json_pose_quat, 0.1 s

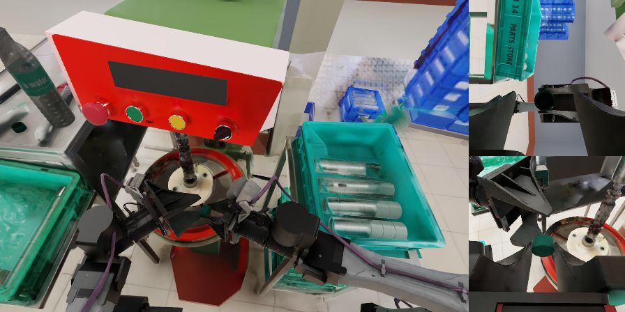R 189 122 320, 41 91 -2, 91 -41 0, 29. L 205 154 316, 65 -76 0, -1 -1 100, 80. Camera -48 70 805, 64 -1 -77, 2 -100 3
{"right": {"position": [0.189, 0.122, 0.320], "rotation": [0.380, -0.599, -0.386, -0.590], "gripper": 0.029}, "left": {"position": [0.205, 0.154, 0.316], "rotation": [0.662, 0.664, 0.241, 0.250], "gripper": 0.080}}

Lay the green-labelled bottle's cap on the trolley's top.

{"right": {"rotation": [0.380, -0.599, -0.386, -0.589], "gripper": 0.000}, "left": {"position": [0.206, 0.154, 0.307], "rotation": [0.661, 0.665, 0.248, 0.243]}}
